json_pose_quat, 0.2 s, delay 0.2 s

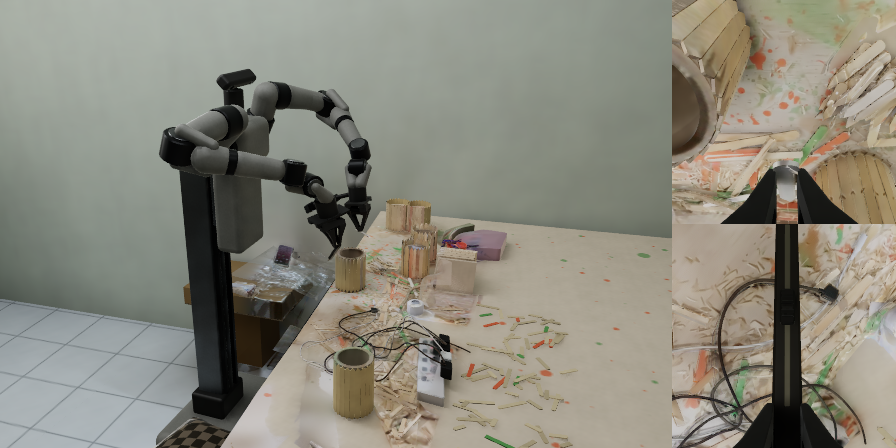R 382 -191 232, 19 16 -97, 63 74 24, 11. L 357 106 171, 11 -5 -99, -5 100 -5, 9. Camera 909 -1657 857, -32 88 -34, 94 34 0
{"right": {"position": [0.382, -0.191, 0.232], "rotation": [0.060, 0.344, 0.931, 0.109], "gripper": 0.011}, "left": {"position": [0.357, 0.106, 0.171], "rotation": [0.053, -0.028, 0.998, -0.026], "gripper": 0.009}}

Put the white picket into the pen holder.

{"right": {"position": [0.382, -0.192, 0.232], "rotation": [0.060, 0.344, 0.931, 0.108], "gripper": 0.000}, "left": {"position": [0.355, 0.090, 0.178], "rotation": [-0.040, -0.091, 0.995, -0.020], "gripper": 0.003}}
